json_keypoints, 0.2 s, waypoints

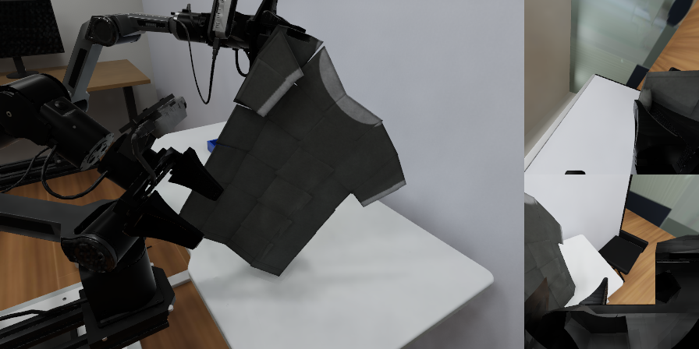R 98 -397 350, 61 -54 -58, -62 -78 8, 100. L 337 -248 515, 20 -98 5, -35 -12 -93, 12. Camera -19 -734 602, 45 74 -50, 85 -52 0
{"right": {"points": [24.4, -332.0, 419.0, 134.9, -349.8, 345.0, 61.1, -443.7, 354.4]}, "left": {"points": [312.9, -130.5, 509.1, 331.6, -249.7, 500.0, 342.7, -246.0, 529.3]}}

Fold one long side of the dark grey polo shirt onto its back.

{"right": {"points": [24.4, -333.6, 420.0, 135.1, -350.1, 346.0, 62.3, -444.8, 355.4]}, "left": {"points": [308.0, -125.3, 530.3, 330.1, -243.7, 530.5, 336.9, -240.7, 549.0]}}
